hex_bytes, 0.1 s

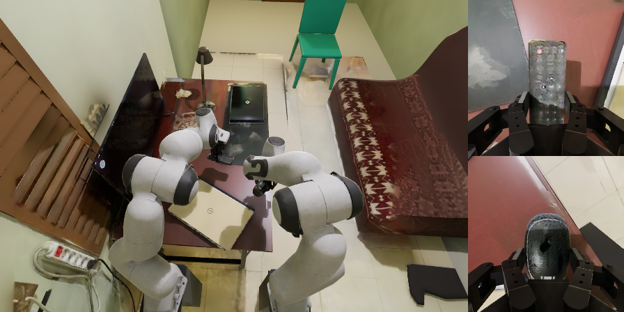R 137 1109 572, -9 99 -10, 78 0 -63, 57. L -90 1086 736, 15 99 -4, -31 1 -95, 45. Camera 1211, -1 83 56, 100 1 0

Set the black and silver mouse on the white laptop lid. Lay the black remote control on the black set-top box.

800800800800800800CE07FA8007FE800800800F23
